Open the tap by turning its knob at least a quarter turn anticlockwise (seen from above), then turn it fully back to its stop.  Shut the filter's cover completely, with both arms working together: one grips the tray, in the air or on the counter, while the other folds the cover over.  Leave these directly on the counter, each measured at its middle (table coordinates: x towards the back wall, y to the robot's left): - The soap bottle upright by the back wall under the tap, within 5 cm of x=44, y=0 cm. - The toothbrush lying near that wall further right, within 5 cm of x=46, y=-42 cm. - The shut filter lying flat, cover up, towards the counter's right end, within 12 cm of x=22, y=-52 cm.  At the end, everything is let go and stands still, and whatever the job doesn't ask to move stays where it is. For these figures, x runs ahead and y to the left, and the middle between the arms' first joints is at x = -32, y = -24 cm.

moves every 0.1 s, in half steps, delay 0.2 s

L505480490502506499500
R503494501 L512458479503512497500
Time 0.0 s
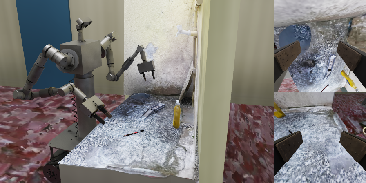C520 R459678587574560471464499407078e321658640 L531681799528596491589471466078e452675797

R503494501 L520426465505518496500
R502496499 L523406456505522496500e615474506
L527396450504524494500e623462499
L526398455506526494500
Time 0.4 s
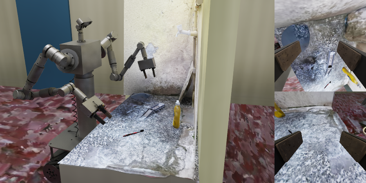C520 R459678587574561471464499407078e321658640 L534669793527596490585471456078e465672795

L528396452506526494500
L527398450506524494500
L525396451506524494500
Re500500500 L515436471503516497500e549450464
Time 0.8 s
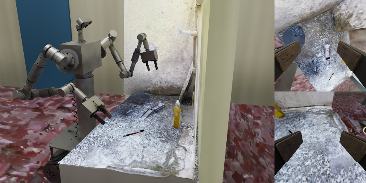C520 R459678587574560471464499407078e321658640 L539648783528595490575471440078e487662791

L515436471503516497500
L519416459505520496500
L523396451506524494500
L519396445504524494500
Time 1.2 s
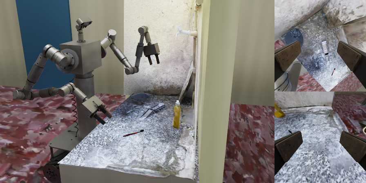C520 R459678587574560471464499407078e321658640 L543633776529595490564473428078e498648780

L520396444502524495500
L523396451505524496500
L521396452505524496500
L521396450504524494500
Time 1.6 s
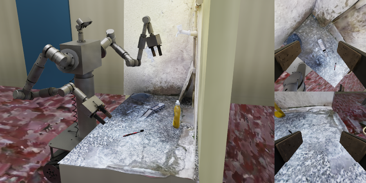C520 R459678587574560471464499407078e321658640 L547613766529595490550475417078e502627762

L521396452504524494500
L520396455507526495500
L520396455507526495500e503396473
L524398453504524494500e497396473
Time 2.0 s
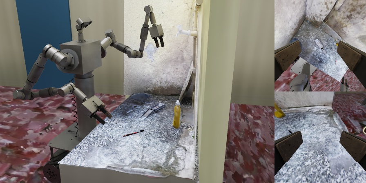C520 R459678587574560471464499407078e321658640 L551592755530595489533479408078e506607755

L523398451504524494500
L531402455505524496500
L540406456505522496500
L547414460503522497500
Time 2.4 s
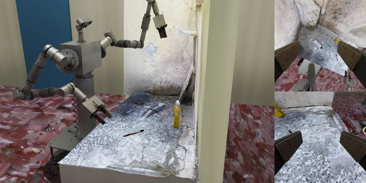C520 R459678587574560471464499407078e321658640 L557573745530595488516483403078e507587753

L551420463503520497500
L551426465503518497500
L554428466503518497500
L556430467503518497500
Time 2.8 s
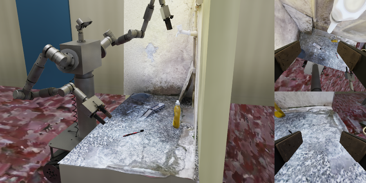C520 R459678587574560471464499407078e321658640 L568557737530595488502486401078e508566758

L554432468503518497500
L528456484501510497500
L504480499
L498492501
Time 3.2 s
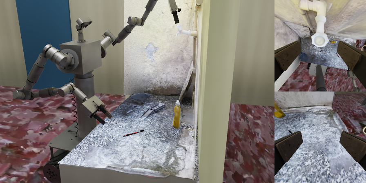C520 R459678587574560471464499407078e321658640 L578545731531594486491489401078e507548766

L498496501
L498496501
hold
hold
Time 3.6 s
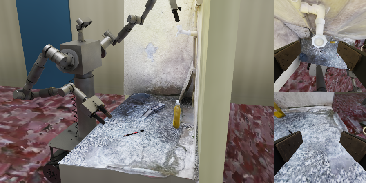C520 R459678587574560471464499407078e321658640 L578545731531594486491489401078e507546767

hold
L504510499500500500495
L508518497500500500495
L508522497500500500493
L508522497500500500494
L508520497
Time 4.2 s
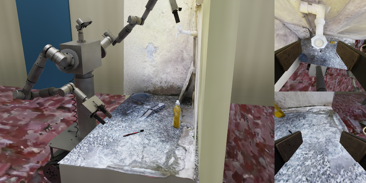C520 R459678587574560471464499407078e321658640 L579548730531594486491488401071e508548766

L506516498
L504512499
L504510499500500500495
L504512499500500500495
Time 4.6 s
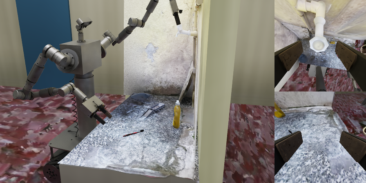C520 R459678587574560471464499407078e321658640 L580551730531594486491488401069e509552765

L504512499500500500493
L504510499500500500494
L502508499
L502508499
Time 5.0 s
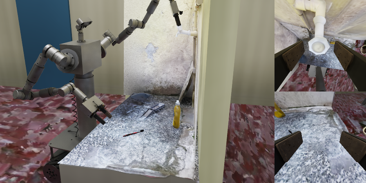C520 R459678587574560471464499407078e321658640 L581553730531594486491488401061e509554764

L501508497
L502508499
L502506499
L502504499
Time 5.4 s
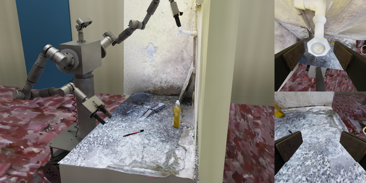C520 R459678587574560471464499407078e321658640 L582555729531594485491488401061e510556763

L502504499
L502506499
L502506499
L502504499
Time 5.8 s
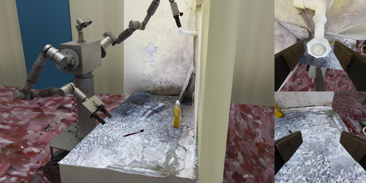C520 R459678587574560471464499407078e321658640 L582556729531594486491488401061e510557763

L502504499
L501504497
L502506499
L502506499
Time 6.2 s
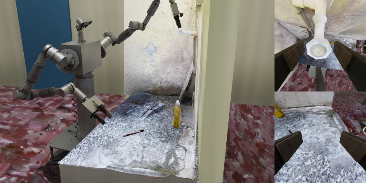C520 R459678587574560471464499407078e321658640 L582557729531594486491488401061e510558763

L502504499
L500502500
L500502500500500500495
L500502500500500500495
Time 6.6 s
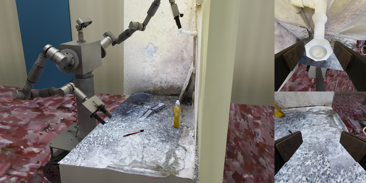C520 R459678587574560471464499407078e321658640 L582557729531594486491488401061e510558763

L500500500500502500490
L500500500500500500490
L500500500500500500490
L500500500500500500490
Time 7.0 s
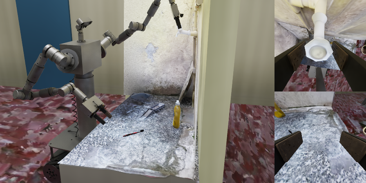C520 R459678587574560471464499407078e321658640 L582558729531594486490488401050e510559763

L500500500500500500490
L500500500500500500490
L500500500500500500495
L500500500500500500495
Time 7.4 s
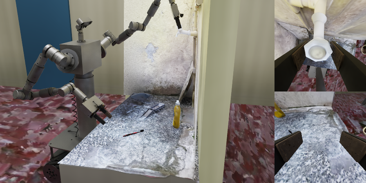C520 R459678587574560471464499407078e321658640 L582558729531594485490488401044e510559763

L500500500500500500495
L500500500500500500505
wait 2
L500500500491474505500
L500500500484448508500
L500500500474424511500
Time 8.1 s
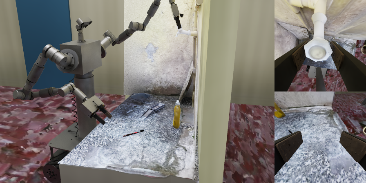C520 R459678587574560471464499407078e321658640 L582558729531594486499485401044e510559762

L500500500467408514500
L500500500467404516500
L498500501474402518500
L498500501474402518500
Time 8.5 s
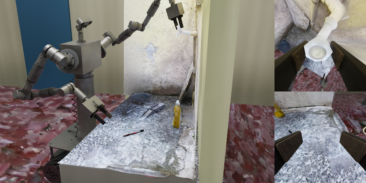C520 R459678587574560471464499407078e321658640 L583557729531594485561468427044e509558761

L499500498469404513500
L499500498470412511500
L497502499476418515500
L498500501484440514500
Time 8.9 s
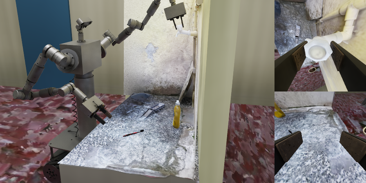C520 R459678587574560471464499407078e321658640 L583557729531594487595468495044e508556761

L498500501488462508500
L500500500495482504500
Le505500507
hold
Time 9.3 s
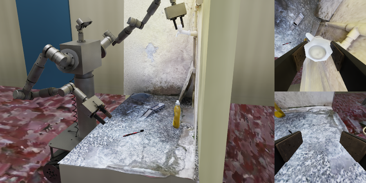C520 R459678587574560471464499407078e321658640 L583558729528595488593476529044e507554762

hold
L497500499508526497500
L497500499515554495500
L500500500522578490500
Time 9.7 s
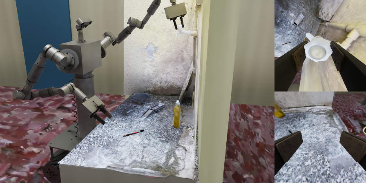C520 R459678587574560471464499407078e321658640 L583558729528595488595474520044e508554762

L500500500528594488500
L500502500529598487500
L500500500529598487500
L497500499528598488500
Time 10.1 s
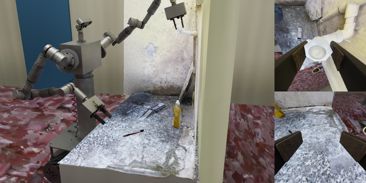C520 R459678587574560471464499407078e321658640 L583557729528595488582470451044e509554763

L500502500528598488500
L500502500524582491500
L500500500521566493500
L500500500514548493500
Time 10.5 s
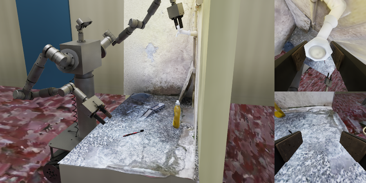C520 R459678587574560471464499407078e321658640 L582558729527595488526481406044e509554764

L500500500509532495500
L500500500506522498500
L500502500504514499500
L500500500504512499500
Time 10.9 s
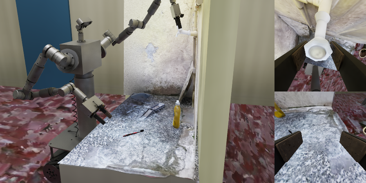C520 R459678587574560471464499407078e321658640 L582558729528595488498488401044e510554765

L500500500506514498500
L500500500506514498500
L500500500504512499500
L500500500500500500500
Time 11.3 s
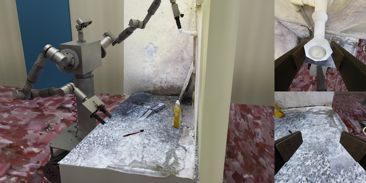C520 R459678587574560471464499407078e321658640 L582558729527595489491491401044e510554765

L500500500500500500500
hold
hold
L500500500500500500522
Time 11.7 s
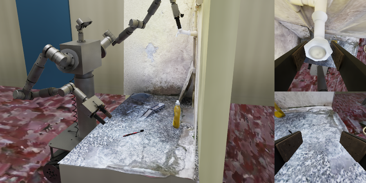C520 R459678587574560471464499407078e321658640 L582558729527595489489491401045e510554765

L500500500500502500522
L500500500500500500508
hold
hold
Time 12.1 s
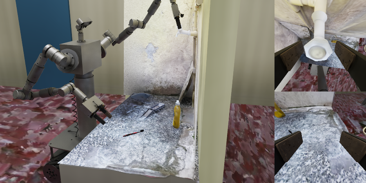C520 R459678587574560471464499407078e321658640 L582558729527595489489492401067e510553765

hold
L492478503500500500505
L486456507500500500505
L468430499497508492509
L452412491497514486507
L445428477495520480500
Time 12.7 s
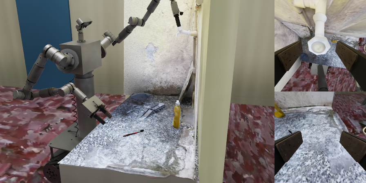C520 R459678587574560471464499407078e321658640 L579550730529595488487491401076e508550765

L447448466493524475500
L447464459495524474500
L448464461495526474500
L448462461493526475500
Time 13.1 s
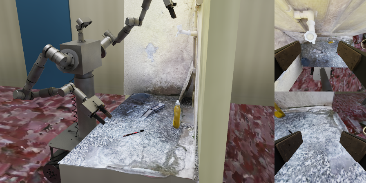C520 R459678587574560471464499407078e321658640 L568536724542588478469491405078e502551759

L448462461493526475500
L448462461495526474500
L448460461493526475500
L446460462493526475500
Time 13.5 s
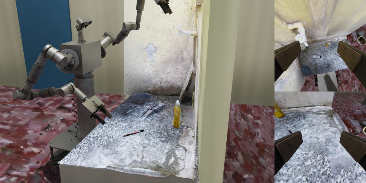C520 R459678587574560471464499407078e321658640 L557528716552578465450494414078e498556751

L446460462493526475500
L469478477497514484500
L491496493
hold
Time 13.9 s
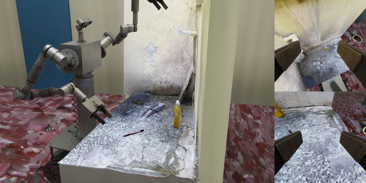C520 R459678587574560471464499407078e321658640 L548521710557568453437499423078e494559748

hold
hold
L509506495e504504501
L528524477503502497500e513524502
L553554458506506494500e524550502
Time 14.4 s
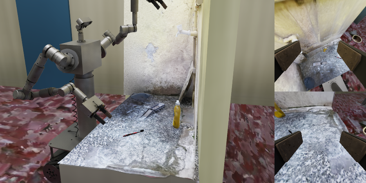C520 R459678587574560471464499407078e321658640 L548521709557567453436500423078e495562747

L576586439508508493500e533576503
L591618423510510492500e539600509
L598652410510514492500e540620516
L596686406511518494500e536636523
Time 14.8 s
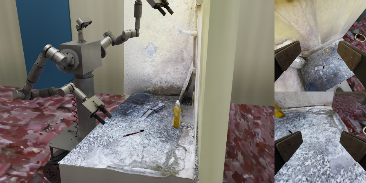C520 R459678587574560471464499407078e321658640 L563537696559566452432508427078e500575749

L585716406509520497500e527646533
L568740410508522499500e517652541
L547760417505524502500e502652548
L524768430503524508500e490648555
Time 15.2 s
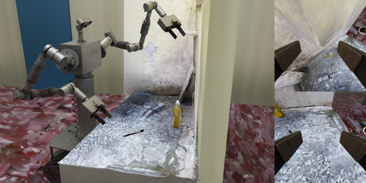C520 R459678587574560471464499407078e321658640 L580578676554566447422515439078e505603755

L499766443501522510500e478638559
L476752457498520511500e470626559
L462732471494516513500e463612558
L456702484495512515500e461594552
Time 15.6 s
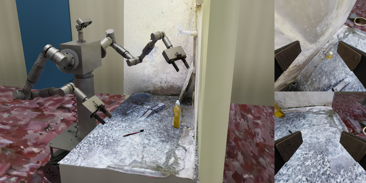C520 R459678587574560471464499407078e321658640 L581632662540568439412510453078e502631766

L454664491496510512500e464572542
L461620497497506510500e470552534
L475568501498502505500e482530521
L490526501e493512509
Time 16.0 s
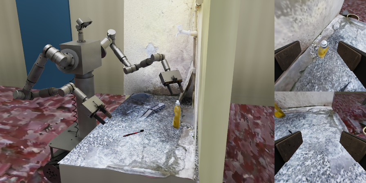C520 R459678587574560471464499407078e321658640 L572666659530569434409500460078e496646774

L498506501
hold
hold
hold
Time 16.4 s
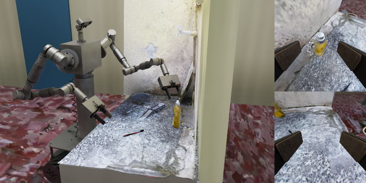C520 R459678587574560471464499407078e321658640 L571670660529569433408500460078e494649776

L501504491
L505508483
L504510482500502500492
L504510482500502500492
L504510482500500500493
L506510481498500501495
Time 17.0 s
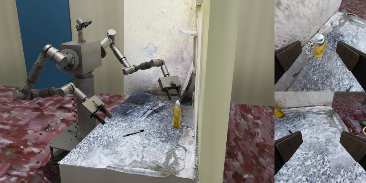C520 R459678587574560471464499407078e321658640 L572672656529569433408500460071e495647775

L504512482498500501493
L505512483500500500494
L505512483500500500494e511484496
L507512483500500500495e513484495
